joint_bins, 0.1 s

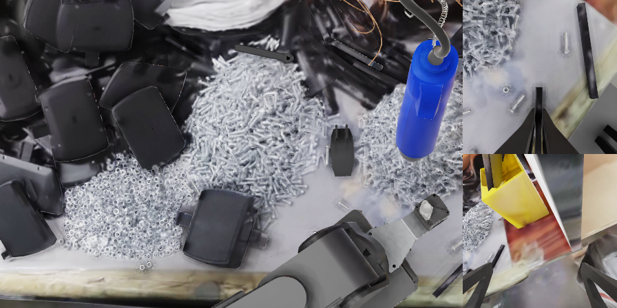R joints -8 -7 -10 -114 -8 -17 70, 441 -238 65, 77 0 -63, -33 -86 -39, 99. L joints 57 -14 -74 77 58 4 -67, 496 -36 16, 20 -31 -93, -81 -58 2, 8. Camera 306 11 1139, 27 11 -96, 3 -99 -10

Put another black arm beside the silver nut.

128 128 128 128 128 128 128 253 128 128 128 128 128 126 129 44
